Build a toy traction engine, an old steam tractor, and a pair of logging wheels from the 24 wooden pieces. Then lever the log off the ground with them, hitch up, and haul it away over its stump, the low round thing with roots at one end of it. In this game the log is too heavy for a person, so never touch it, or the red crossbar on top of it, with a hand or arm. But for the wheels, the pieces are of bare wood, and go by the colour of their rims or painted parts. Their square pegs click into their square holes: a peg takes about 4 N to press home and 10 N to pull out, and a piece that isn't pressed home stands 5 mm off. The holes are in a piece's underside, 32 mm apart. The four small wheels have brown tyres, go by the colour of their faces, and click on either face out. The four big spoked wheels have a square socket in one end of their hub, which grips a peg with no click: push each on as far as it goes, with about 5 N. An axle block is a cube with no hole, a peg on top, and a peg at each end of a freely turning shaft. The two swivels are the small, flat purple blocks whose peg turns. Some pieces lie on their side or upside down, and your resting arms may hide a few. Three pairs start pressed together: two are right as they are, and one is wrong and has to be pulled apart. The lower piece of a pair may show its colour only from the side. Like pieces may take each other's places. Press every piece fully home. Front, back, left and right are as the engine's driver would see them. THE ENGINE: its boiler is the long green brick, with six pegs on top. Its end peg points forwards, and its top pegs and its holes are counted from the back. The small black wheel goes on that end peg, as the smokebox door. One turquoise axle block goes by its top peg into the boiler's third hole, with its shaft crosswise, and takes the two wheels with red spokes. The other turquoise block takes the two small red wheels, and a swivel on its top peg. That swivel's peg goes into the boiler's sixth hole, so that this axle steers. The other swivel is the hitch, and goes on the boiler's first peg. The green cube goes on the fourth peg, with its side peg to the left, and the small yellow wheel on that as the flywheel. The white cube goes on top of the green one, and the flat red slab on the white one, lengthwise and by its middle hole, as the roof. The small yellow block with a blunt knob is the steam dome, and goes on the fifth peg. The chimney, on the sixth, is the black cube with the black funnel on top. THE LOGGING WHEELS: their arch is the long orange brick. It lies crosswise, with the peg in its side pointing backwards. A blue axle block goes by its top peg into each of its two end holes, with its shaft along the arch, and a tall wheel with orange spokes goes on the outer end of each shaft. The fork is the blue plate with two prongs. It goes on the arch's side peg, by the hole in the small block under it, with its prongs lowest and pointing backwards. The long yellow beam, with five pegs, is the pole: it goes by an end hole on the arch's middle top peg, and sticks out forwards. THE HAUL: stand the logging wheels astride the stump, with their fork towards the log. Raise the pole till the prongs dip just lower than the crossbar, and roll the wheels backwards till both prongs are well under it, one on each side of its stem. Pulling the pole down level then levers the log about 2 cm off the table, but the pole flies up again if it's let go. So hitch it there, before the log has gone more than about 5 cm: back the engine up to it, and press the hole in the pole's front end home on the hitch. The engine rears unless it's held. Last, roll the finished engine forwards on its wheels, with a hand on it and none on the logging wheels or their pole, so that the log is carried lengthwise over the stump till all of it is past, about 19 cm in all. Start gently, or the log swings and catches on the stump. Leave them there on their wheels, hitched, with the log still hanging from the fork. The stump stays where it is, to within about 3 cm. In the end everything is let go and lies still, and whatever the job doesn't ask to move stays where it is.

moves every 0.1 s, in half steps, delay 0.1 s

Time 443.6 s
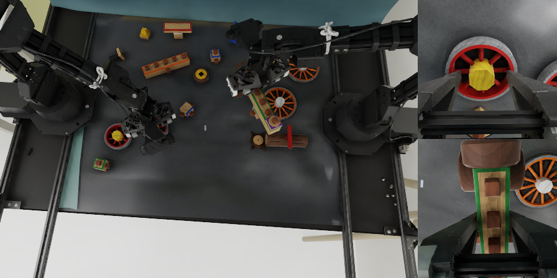C574 R530668337495600505597504524031 L457701323495600498408495460040

R464506536506560506490 L500502502500500500461
R473504529504546504490 L500502502500500500474
R485500521504526502490 L502498500500500500474
R495496514502512502490 L506496500500500498474
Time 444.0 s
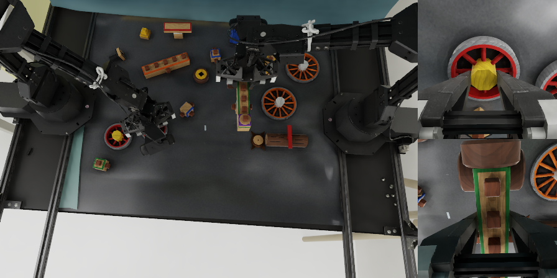C574 R524670341496600509600505494031 L457701323495600498408495460027

R500494510 L506468498
R502494510 L506442498
R500494508 L524414497495504488490
R500494508 L542402494493506478490
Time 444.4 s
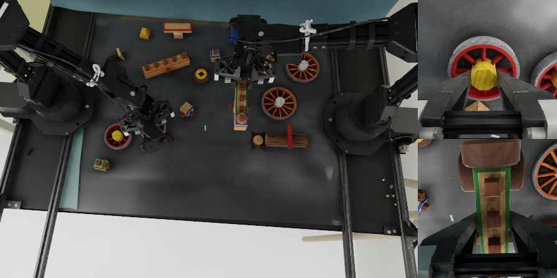C574 R524671341496600509600505493031 L457694323495600498408495460027

R500494508 L586442490490514450490
R500494506 L622486489487520431490
R502496504 L636504496490522416490
R500496500 L628506506494520414490
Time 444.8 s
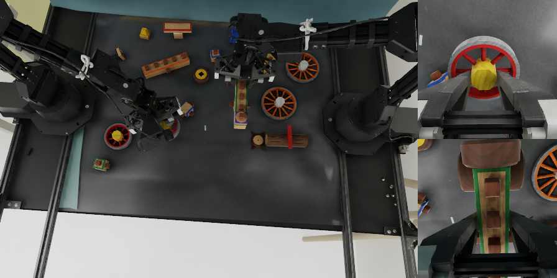C574 R524671342496599509600505492031 L475690320529595490407525472027

R500496500 L611490515500518414490
R500496500 L601474524504514412490
L579454531512510411490
L564438537516506411490
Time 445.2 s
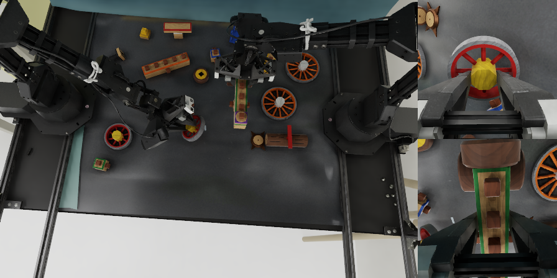C574 R524670342496599509600505492031 L494687321571568485430570484027

L540426546520500413490
L522418551522496413490
L500428556524492419490
L482442553525490423490
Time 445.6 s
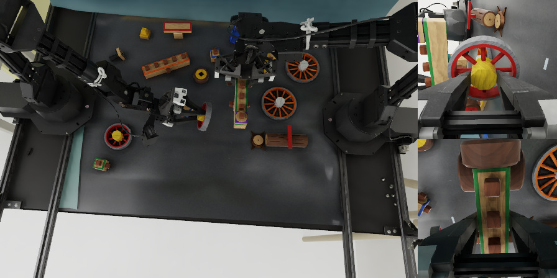C574 R524670342495599509600505492031 L500674327596526489474596497027

L514480539516492451490
L549512528505494476490
L569514521500496492490
L571498519500496494490
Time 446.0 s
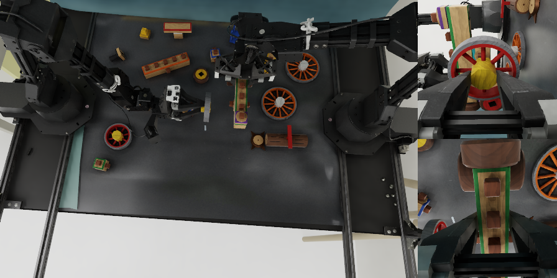C574 R524670342495599509600505492031 L505674331599507493493600503027

L547488516
L525488513
L510490510
L508488510
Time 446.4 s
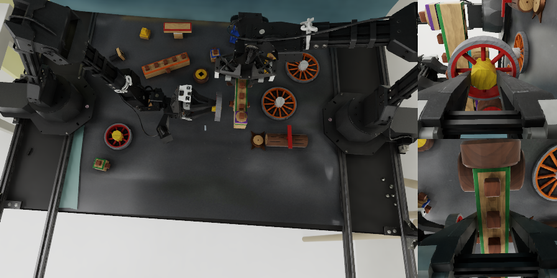C574 R524670342495599509600505492031 L510674332600507493494600503027

L506490510
L506488510
L504490508
L504492508
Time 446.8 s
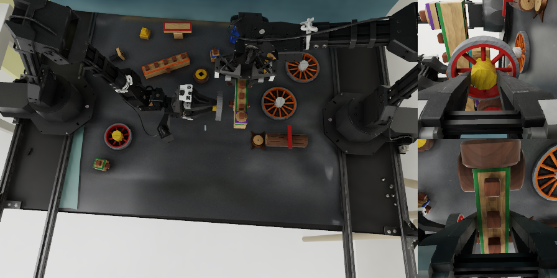C574 R524670342495599509600505492031 L510674333600506494494600503027

L502494502
L502494502
L500496500
L500496500
L500496500
hold
L500498500482500501490
L500498502466500501490
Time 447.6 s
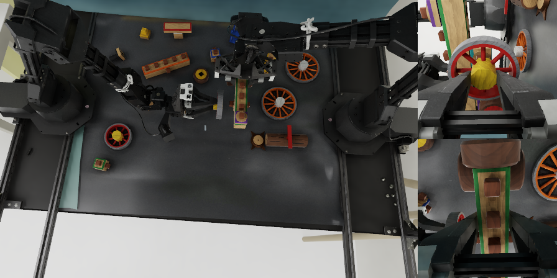C574 R524670342495599509600506492031 L511673333600505494495600499027

L500498502456500502490
L500496502456500502490
L502496500456500502490
L502496500456500502490
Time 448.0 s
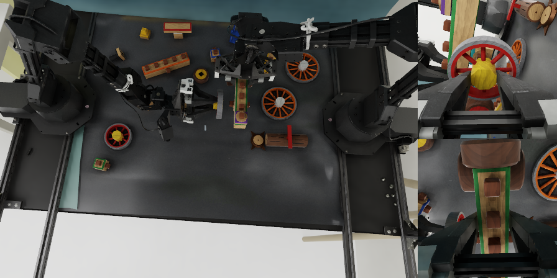C574 R524670342495599509600506492031 L511675333600505493493595471027

L502496500454500502490
L502496502454500502490
L502494502454498502490
L502496502454498502490
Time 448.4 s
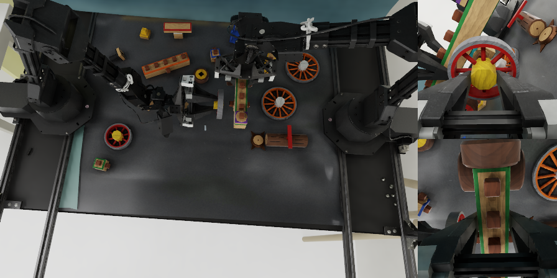C574 R524670342495599509600506492031 L511676333600505492492582444027

L502496500456498502490
L502494498456500502490
L502494498456500502490
L502496496456502502490
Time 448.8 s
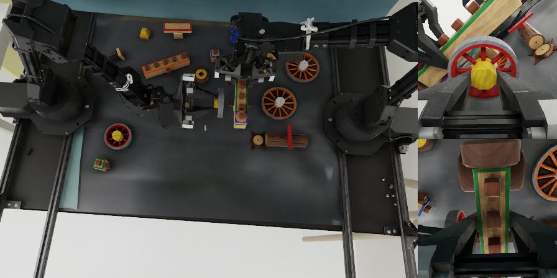C574 R524670342495599509600506492031 L511677333600504492491562422027

L502496498456500502490
L502496498456500502490
L502496498456500502490
L502496498456500502490
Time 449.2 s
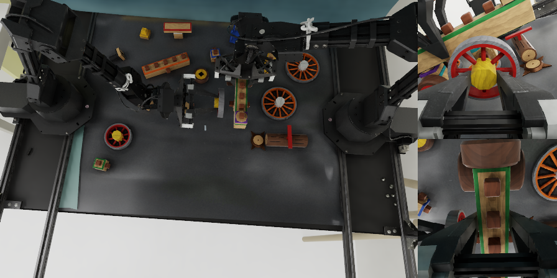C574 R524670342495599509600506492031 L511678332600504492491536407027

L502496500458500502490
L502496500458500502490
L508496498476500501490
L512498497492500500490
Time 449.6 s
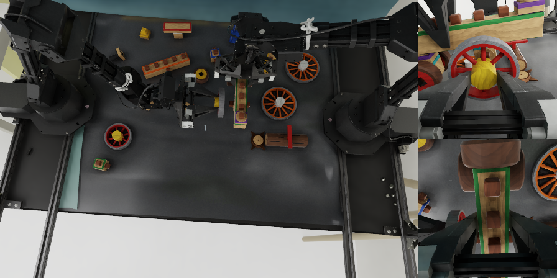C574 R524670342495599509600506492031 L511678331600503491491511401027

L514498493
L514500493
L510506492
L504510494
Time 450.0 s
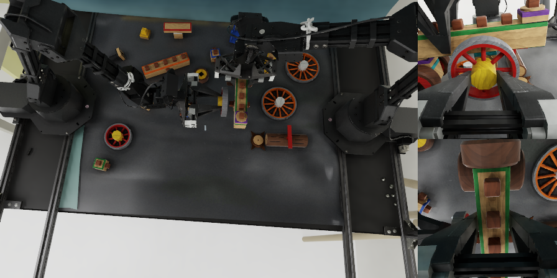C574 R524670342495599509600506492031 L514676331600502492492511401027

L500512494
L500512492
L500512492
L500512492
L500506492
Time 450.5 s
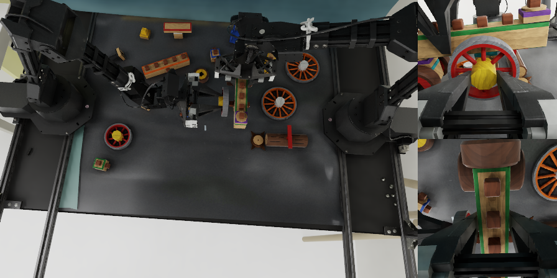C574 R524670342495599509600506492031 L514677331600502492492510401027

L500504494
L500504496
hold
hold
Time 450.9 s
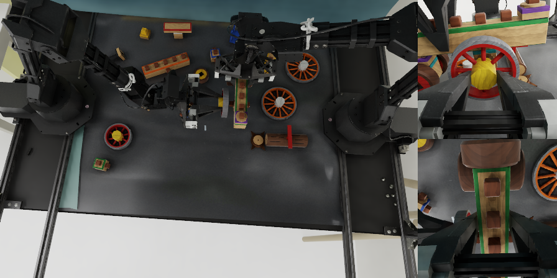C574 R524670342495599509600506492031 L514678331600503492492511401027

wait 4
L500500498
L500500496
L500502496
hold
L502502500
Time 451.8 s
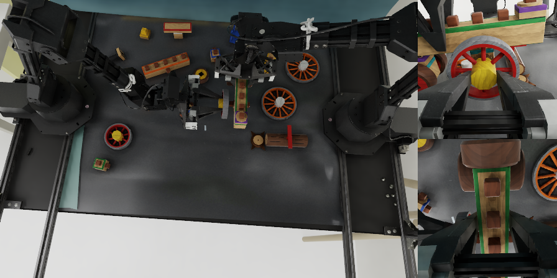C574 R524670342495599509600506492031 L514678330600503491491511401027

L504500500
L506498500
L504500500
L504502500
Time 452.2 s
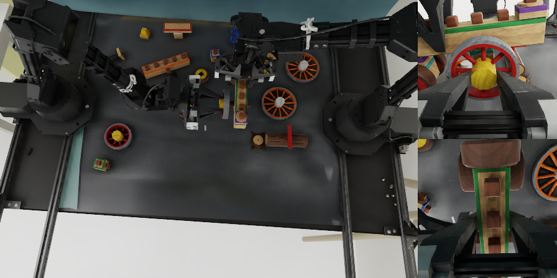C574 R524670342495599509600506492031 L515678330600503491491511401027

hold
L506500500
L506500500
L508500500
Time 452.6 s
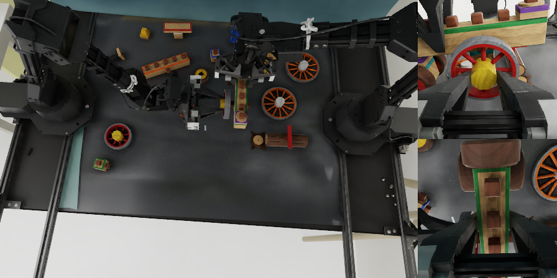C574 R524670342496599509600505492031 L515678330600503492491511401027

L508500500
L508498502
L504498502
R496498502 L504498500
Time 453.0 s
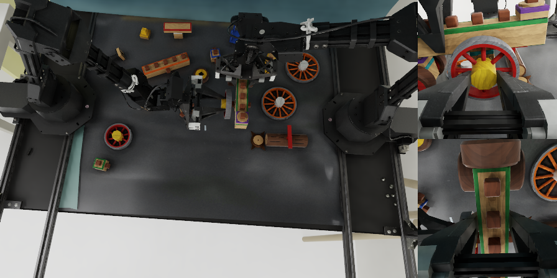C574 R524670342496600509600504492031 L516678330600503492492511401027

hold
L504498500
R496498498
hold
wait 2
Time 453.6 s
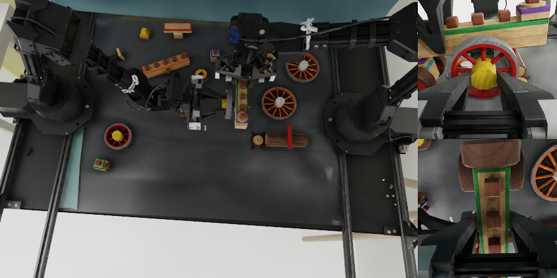C574 R524670342495599509600506492031 L517678330600503492492511401027

hold
hold
L504502500
L508502506
L512500503
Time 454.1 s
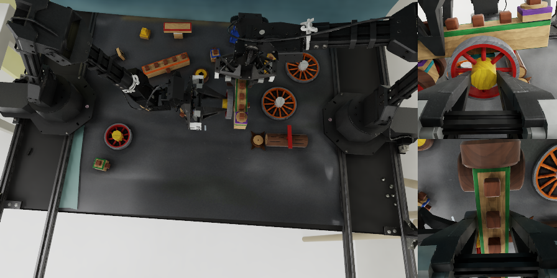C574 R524670342495599509600506492031 L517678330600503492491511401027

L514500503
L514500501
L516498503498498500490
R494500500 L516500501
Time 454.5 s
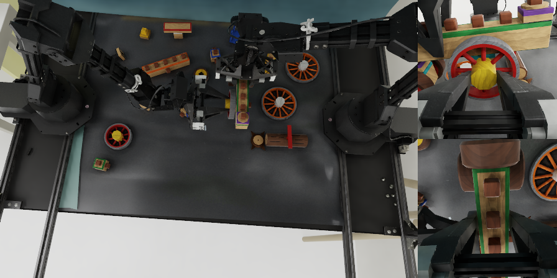C574 R525670342497600509600504493031 L519678330600503491491511401027

R494500500 L518498501
R492500498 L514496497
R490498500 L510492498498500498490
R488498501 L508492496
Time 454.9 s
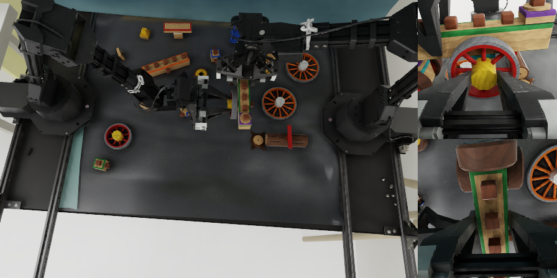C574 R526670343498599510600503493031 L520679330600504492492511401027

R488498499 L506492498
R488498499 L498492498
R488498499 L490492498
R488496499500502506490 L484492499
R490498498 L478490499
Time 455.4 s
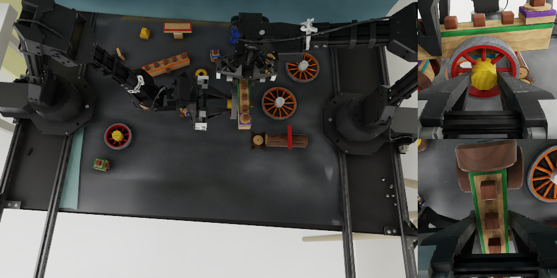C574 R525670343497599510600504492031 L520679330600504492492511401027

R492498498 L482490501
R496498498 L488492499
L492494498
L492492498
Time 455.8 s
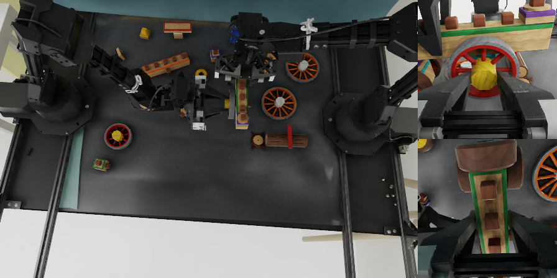C574 R524670343495599510599506492031 L519679330600503492492511401027

L492494498
L492494500
L494496500
R504502500 L496496498
R504502500
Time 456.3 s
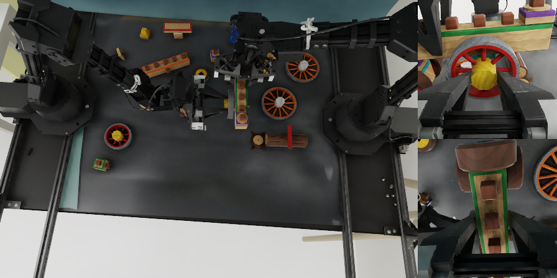C574 R523670343494599510599507492031 L518678330600503492492511401027

R504502500
R504502500
R504502500
R504502500
R504502500
R504502500 L500498500500502498514
L502498500500500498514
R502502502 L500500502500500500512
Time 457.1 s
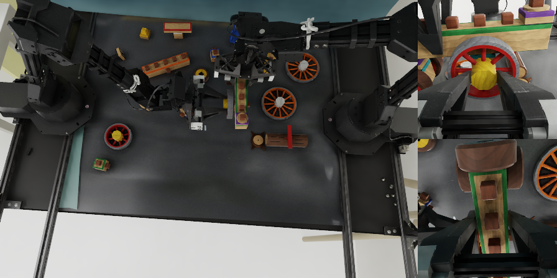C574 R524670343495599510599505491031 L518678329600503492491510401038

R500502500
L502502504
hold
hold
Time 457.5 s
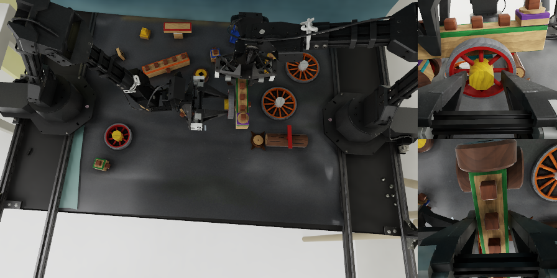C574 R524670343496599510599505492031 L517678329600503491491510401040

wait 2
L476500503
L450500502
L429508483507506514500
L424516463513512527500
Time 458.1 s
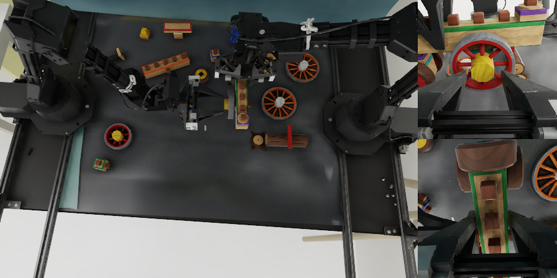C574 R524670343495599510599505492031 L511679330599505492491511401040

L431534435524522547513
L436548415531532561513
L426548413537538568507
L414548420539540568500
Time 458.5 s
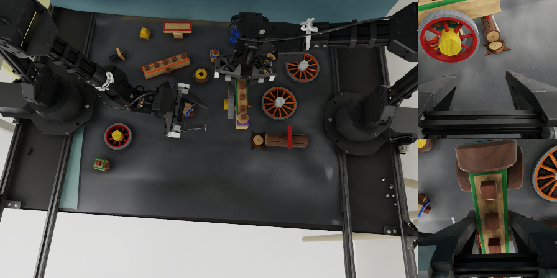C574 R524670343495599510599505492031 L498684318590539480470521407052

L395540435541542566500
L381532445543544566500
L366520462543546564500
L357512474543546562500
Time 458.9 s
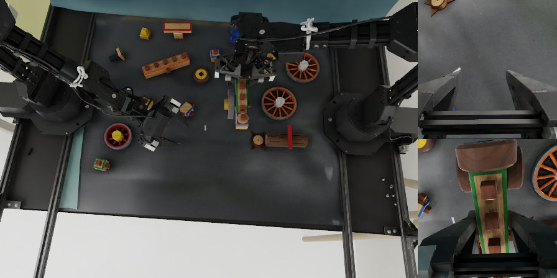C574 R524670343495599510599505492031 L477689309560576475437525426052

L351498487539546560500
L350488499539546558500
L352480515536546554500
L353476527536544552500
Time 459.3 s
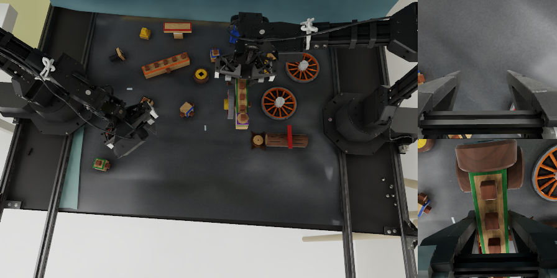C574 R524670343495599510599505492031 L450686310523596483413513452052

L371492532532540547500
L387512533528534543500
L427540523517520527500
L461556514511510516500
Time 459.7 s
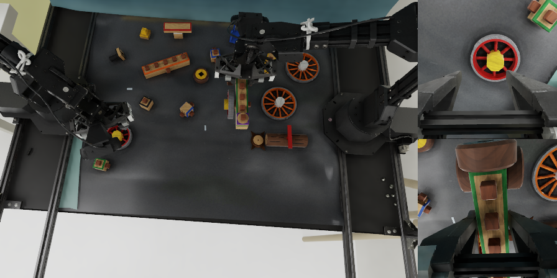C574 R524670343495599510599506492031 L431684315499600496404498471052

L484544507504504508500
L492526504504504506500
L492514504502502506500
L492514502504502506500
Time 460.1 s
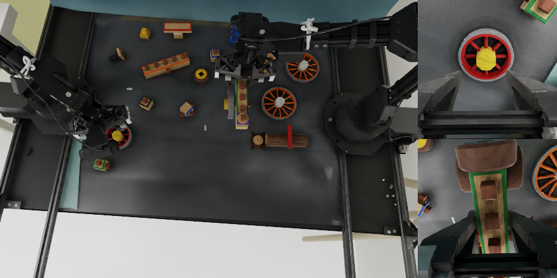C574 R524670343495599510599506492031 L430688316498600497404498473052

L492512502504502506500
L494512502502502506500
L496508502
L496504502
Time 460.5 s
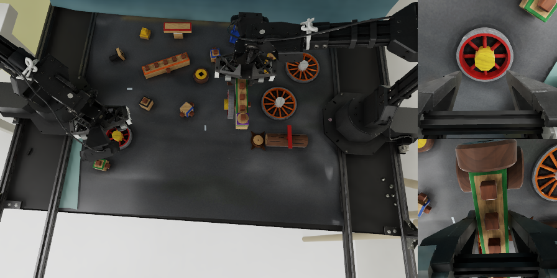C574 R524670343495599510599506492031 L430689316496600498404496474052

L496504502
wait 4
R500500494498480498490 L500520502502498500500
R497500486498462498490 L496540504502496502500
R497500480496438496490 L498548504
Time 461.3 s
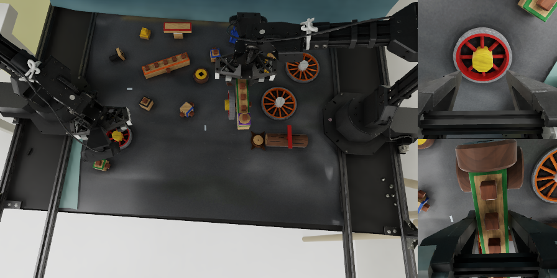C574 R524670342495600509600505502031 L429693317495600499404495473052

R495500472496424496490 L498548504
R495500466494414496490 L500538504
R495500466494412496490 L500528502
R495500466494412496490 L500516502
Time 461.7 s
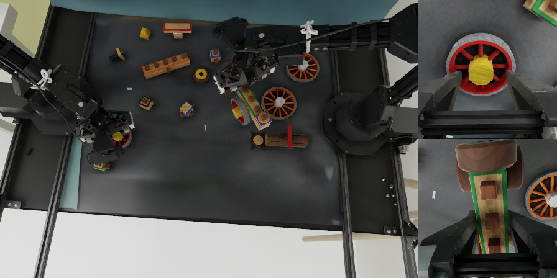C574 R524670337495600503586503552031 L429700317495600499404495473052

R497500466494414496490 L500508502
R497500466494412496490 L500504502
R495498466494412498490
R495500466494412498490 L500502504500498500460
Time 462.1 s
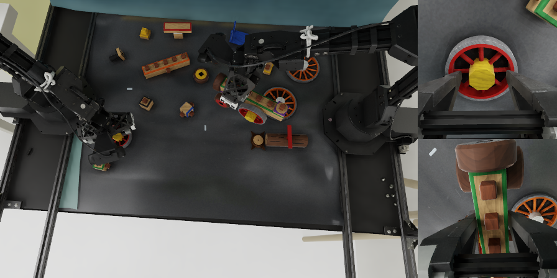C574 R525670333497600498545504589031 L429701317495600499404495473052

R495500466494414498490 L498500504500498500460
R495500466494414500490 L500500502500500500462
R494500464494412500490 L502498500500500500474
R492500464494412500490 L502498498500500498474
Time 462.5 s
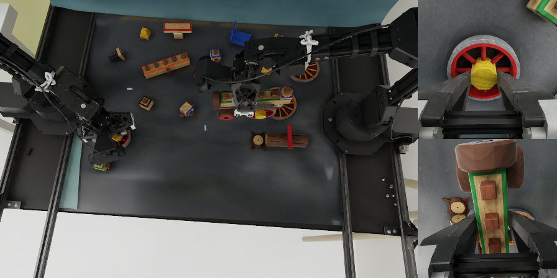C574 R525670328500600494490506599031 L429701317495600499404495473027

R494498464494412500490 L504496496500500498474
R494498464492412500490 L506466496
R494498464492412500490 L506438496
R492498464492414502490 L529414485493504488490
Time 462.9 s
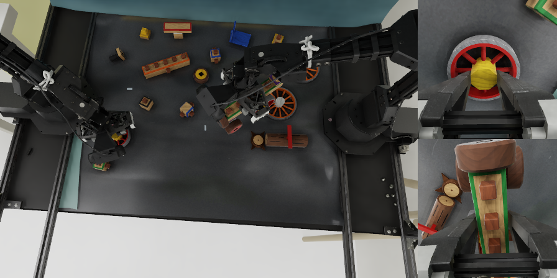C574 R526670324505600492438509578031 L428697317494600499404494472027

R492500464492414502490 L547406480489506480490
R492500464492416504490 L599440470480510459490
R492498464492416504490 L637478464473512443490
R493500468492434502490 L667496469473510429490
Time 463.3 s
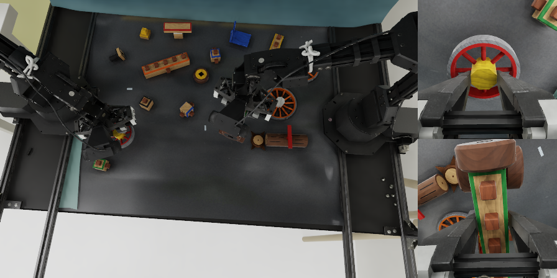C574 R526670320507599492406510534031 L442688313513599489403510478027

R495498474494452502490 L675496476477508423490
R495500482496474500490 L672484496484506417490
R495500486496488500490 L665474515490504410490
R496500490 L646456536500502408490
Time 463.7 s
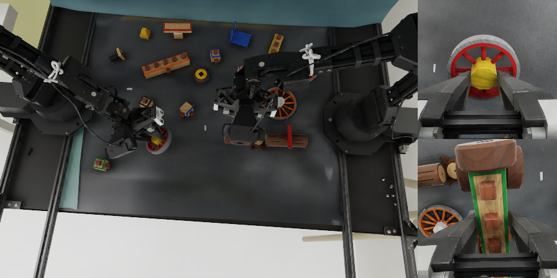C574 R525670318508599492401509514031 L473688311556579477417553480027

R496500490 L630444550506498408490
R496500490 L605430567512490407490
R496500490 L584424578518486409490
R496500492 L554430584524482413490
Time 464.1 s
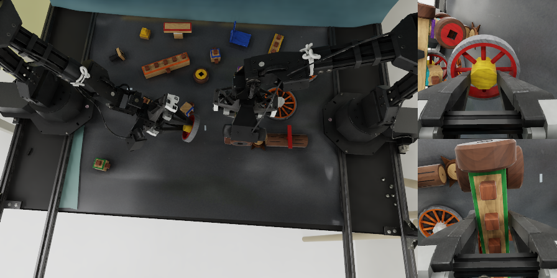C574 R525669318508599491401509513031 L494677321590539483458589484027

R496504496 L530440587526480415490
R498506498 L541480558516486445490
R500504498 L559514531505494472490
L573514511501500488490
